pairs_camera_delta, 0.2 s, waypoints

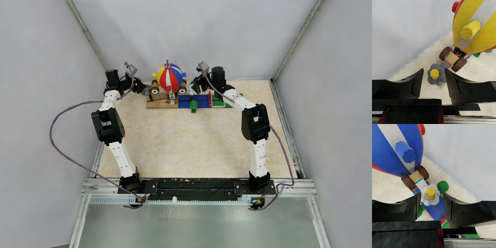R 60 -242 1041, -68 -39 62, 68 -65 35, 60. L -267 -249 1055, 68 -46 58, 71 60 -36, 59. Camera 972, -4 -49 -87

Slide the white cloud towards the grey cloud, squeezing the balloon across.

R: position x=+9 y=-7 z=-14 rotation rx=+1.2 ry=+0.7 rz=+1.3 grip=-1 | L: position x=-5 y=+3 z=-15 rotation rx=-0.5 ry=+0.4 rz=-0.1 grip=+1
